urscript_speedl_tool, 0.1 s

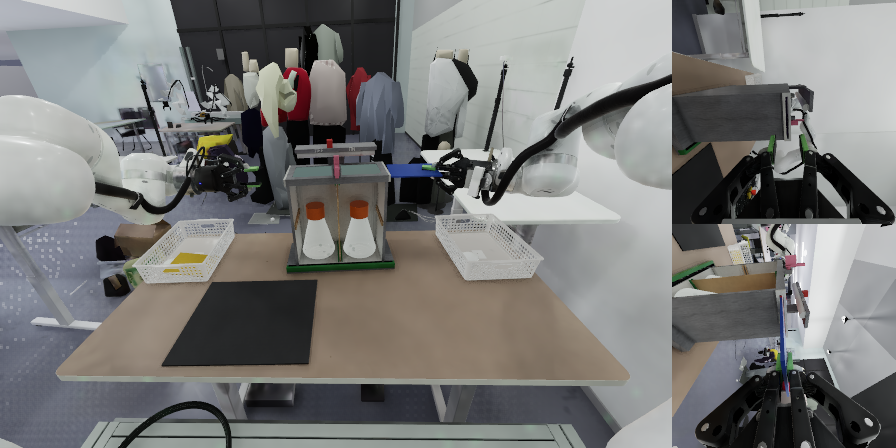R 249 255 787, -94 -1 35, 1 -100 0, 5. L -242 256 784, 100 0 2, 0 -100 0, 36. Camera 547, -2 47 88, 100 4 0

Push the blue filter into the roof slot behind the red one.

speedl(in_tool([0.004, 0.000, 0.003, 0.00, 0.00, 0.00]), a=5) # right
rq_move(254) # right
speedl(in_tool([0.001, 0.000, 0.029, 0.00, 0.00, 0.00]), a=5) # left
rq_move(141) # left
